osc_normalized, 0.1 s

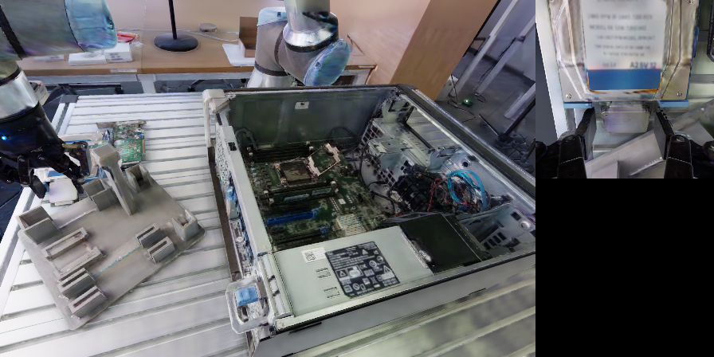R 496 297 24, 1 -2 -100, -100 1 -1, 57. Camera 269 689 418, -28 -64 -72, -95 29 12

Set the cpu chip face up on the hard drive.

[0.000, 0.000, 0.000, 0.000, 0.000, 0.000, 0.61]
